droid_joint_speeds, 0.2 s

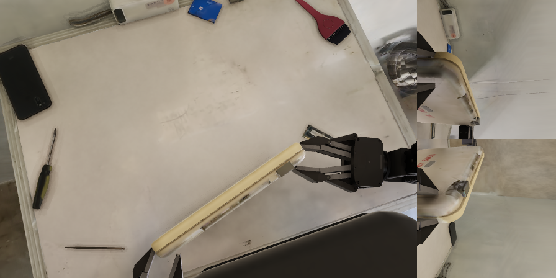R joints -33 -81 98 -114 -33 -54 4, 248 -145 150, 38 93 4, 92 -38 8, 30. L joints 71 36 -8 -131 -3 -38 2, 165 114 151, 81 -59 5, -59 -81 -6, 31. Camera 166 43 756, 25 -8 -96, -30 -95 0

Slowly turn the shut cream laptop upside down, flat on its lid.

[0.78, 0.17, -0.72, 0.37, 0.62, -0.40, -0.36, 0.79, -0.12, -0.22, -0.01, 0.39, -0.53, -0.52, 0.17, 0.79]
